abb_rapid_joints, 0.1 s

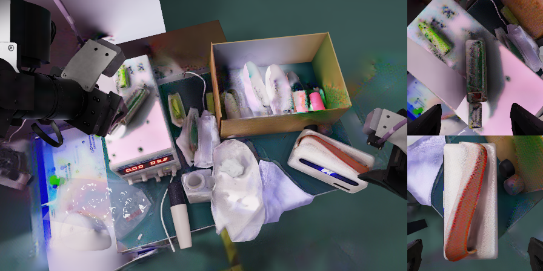R joints -24 103 80 -67 -28 -92, 331 -294 131, 19 43 -88, 92 -39 1, 90. L joints 0 89 84 -60 12 23, 366 193 224, 40 -21 -89, -45 -89 1, 58. Camera 149 -4 660, 36 6 -93, 7 -100 -3
T_ROB_R: MoveAbsJ [-24.5,103.4,79.7,-66.6,-28.0,-92.2], vmax, fine, tool0;
T_ROB_R: g_MoveTo 89.6;
T_ROB_L: MoveAbsJ [-0.2,89.4,84.1,-60.1,12.2,23.5], vmax, fine, tool0;
T_ROB_L: g_MoveTo 58.3;

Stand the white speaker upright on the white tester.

T_ROB_R: MoveAbsJ [-24.5,104.1,81.0,-68.9,-29.5,-92.8], vmax, fine, tool0;
T_ROB_L: g_MoveTo 58.4;
